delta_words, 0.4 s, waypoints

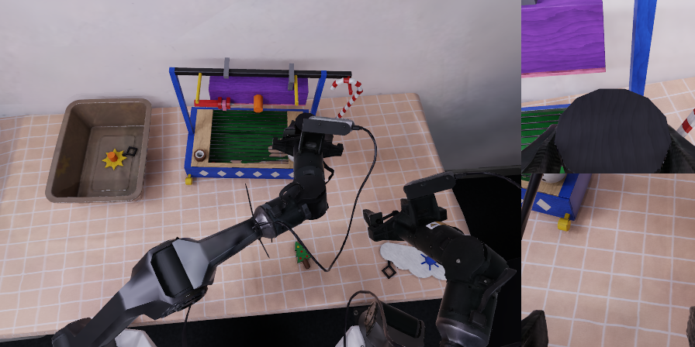R 261 627 223, -16 78 60, 96 -1 28, 73. L 113 631 416, 8 41 91, 99 2 -10, 52. Camera 856, 2 90 43, 100 -2 0

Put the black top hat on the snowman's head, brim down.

R right 0 open 1 L right 1 down 10 away 12 tipaway 1 close 7
